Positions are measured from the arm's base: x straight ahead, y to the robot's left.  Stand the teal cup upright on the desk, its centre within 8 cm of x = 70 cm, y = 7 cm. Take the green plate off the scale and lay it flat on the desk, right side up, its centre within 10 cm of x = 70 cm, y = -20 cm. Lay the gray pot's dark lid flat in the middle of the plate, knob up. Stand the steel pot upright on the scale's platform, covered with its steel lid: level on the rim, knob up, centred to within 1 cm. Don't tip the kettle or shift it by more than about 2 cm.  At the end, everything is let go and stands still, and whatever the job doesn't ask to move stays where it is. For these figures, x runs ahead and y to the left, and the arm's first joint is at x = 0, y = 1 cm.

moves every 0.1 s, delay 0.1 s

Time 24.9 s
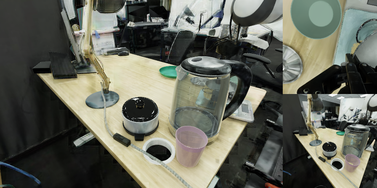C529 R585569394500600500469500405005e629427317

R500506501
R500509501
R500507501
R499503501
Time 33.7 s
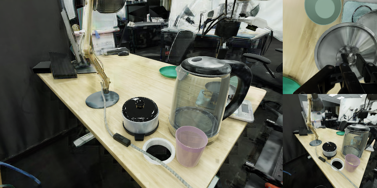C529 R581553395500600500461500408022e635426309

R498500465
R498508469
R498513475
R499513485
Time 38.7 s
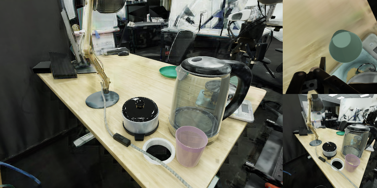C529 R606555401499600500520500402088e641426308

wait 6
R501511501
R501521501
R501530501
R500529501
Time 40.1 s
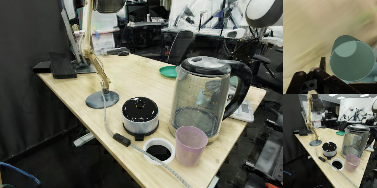C529 R607573402500600500520500402088e633427319

R500506500500499500460
R500502499500499500460
R500500499500500500460
R500500500500500500460
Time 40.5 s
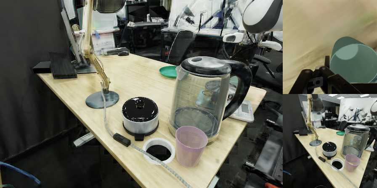C529 R607574402500600500521500402075e631428321

R500500499500500500460
R500500499500500500460
R500493499
R500486499
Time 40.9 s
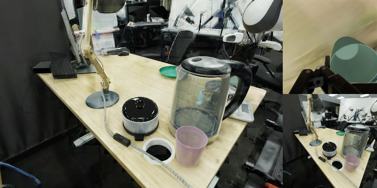C529 R607574402500600500521500402075e632428320

R500474499
R502468500
R502464500
R501465499
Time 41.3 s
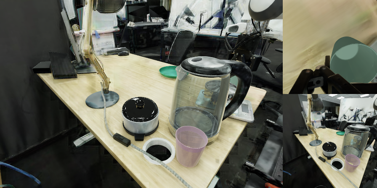C529 R606562402499600500521500402075e638426313

R501479499
R501493500
R502503500
hold
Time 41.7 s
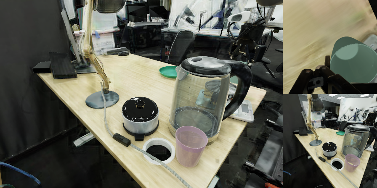C529 R606557402500600500521500402075e641426308

hold
hold
R498487501
R495476501
R485470502500501500490
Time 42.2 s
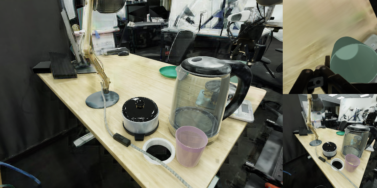C529 R605553402499600500521501402075e642426308

R479475504500502500490
R470486506499502499490
R467491506499503500490
R465496507499503500490
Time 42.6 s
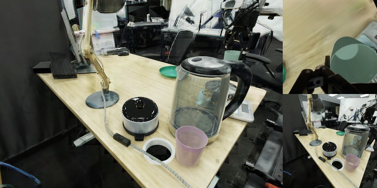C529 R595545404500600501518501402075e641426307

R466499507
R466502507499502500490
R465504508499503500490
R465504507499503500490
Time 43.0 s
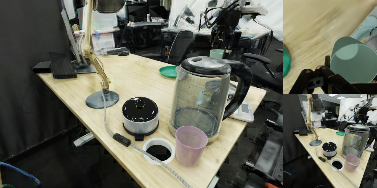C529 R581545407500600500515500401075e633426313

R465504508500503500490
R466504507
R466504507500503500490
R465504508499503500490
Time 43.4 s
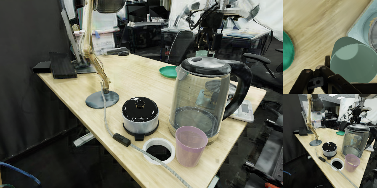C529 R567547410500600501511501401075e625428319

R465504508499503500490
R465505508
R466504507500502500490
R466504507500503500490
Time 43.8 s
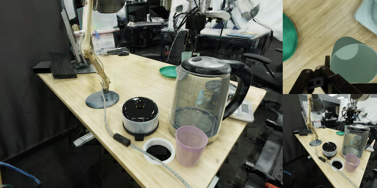C529 R553549413500600501508501400075e616431325

R465504507499503500490
R465505507499503500490
R465505508
R466504507500502500490
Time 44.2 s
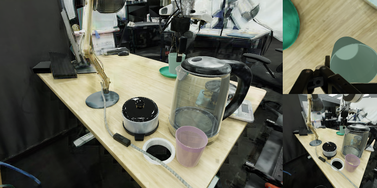C529 R539551416500600501504501400075e608436331

R465504507499503500490
R466505507499503500490
R465507507499502499490
R466510507500502499490
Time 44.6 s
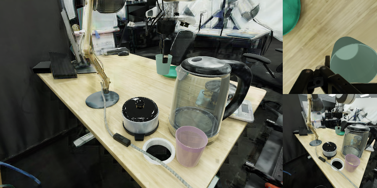C529 R525553418500600500500500400075e600442336

R467512507500503500490
R470517507
R472520506499502500490
R477524505
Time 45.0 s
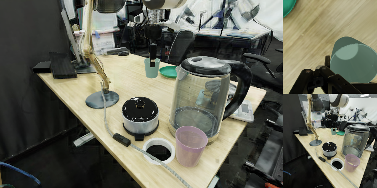C529 R513559421500600501497501400075e592450340

R483524503499502500490
R490518502
R494514501
R496513501
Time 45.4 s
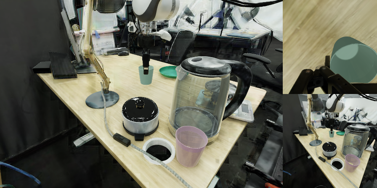C529 R508567422500600500495500400075e587456344

R497514501
R497511501
R498506500
R498505500
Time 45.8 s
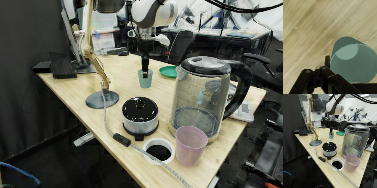C529 R507572422500600500495500400075e585458345

R499507500
R499509500
R499507500
R499505500
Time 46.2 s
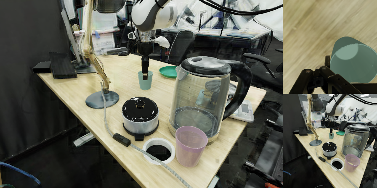C529 R507574422500600500495500400075e585459345

R499503499
R499502500500500500514
R499502500500500500514
R499502500500500500514
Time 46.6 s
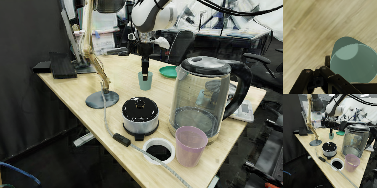C529 R507575422500600500495500400080e585459345

R499502500500500500508
R499501500
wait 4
R500485499
R500471499
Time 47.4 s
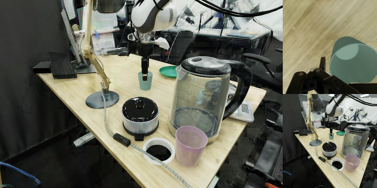C529 R507574422500600500495500400088e585458344

R500461492500494500500
R501463486500488499500
R500477479500483499471
R501484477500481499471
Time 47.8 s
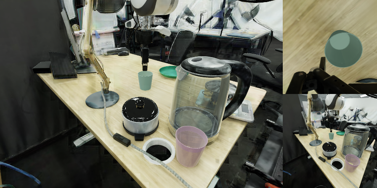C529 R506559417500600500510500401085e589452341

R501491476500481500475
R501492475500481500484
R500493474500481500494
R500494474500481500500
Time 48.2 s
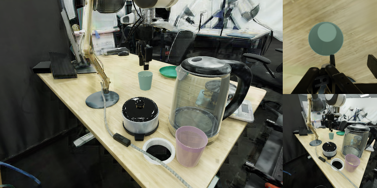C529 R505556407500600499538500407060e592447337

R500496474500481500500
R500498474501481500500
R500498474501480500500
R500498474500480500500
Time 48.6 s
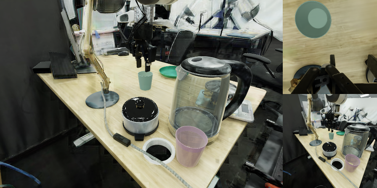C529 R504555396500600500563500422060e595443333

R500498474500481500500
R500499475500481500500
R500499474500481500500
R500498474500481500500
